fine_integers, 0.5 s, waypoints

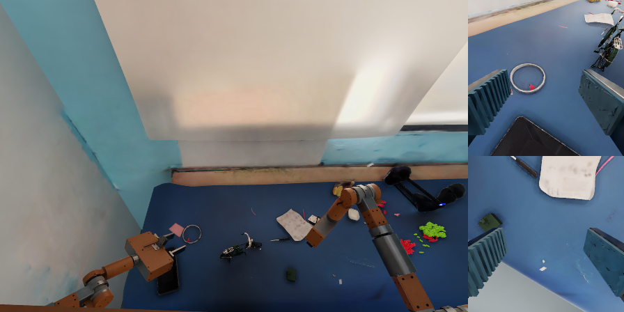R 449 -295 150, 8 3 -100, 69 -73 3, 71. L 424 236 115, 61 -59 -53, -67 -74 5, 64. Base. Camera 60 1 953, 71 2 -71, 3 -100 0
44882,-29546,14978,29156,11591,1272,7144,42396,23610,11496,22936,-8486,12464,6442,0,0,0

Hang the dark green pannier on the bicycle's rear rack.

36263,-23359,10780,23585,16457,-4405,7040,37553,15051,9033,18826,-12364,11801,5053,2,2,8
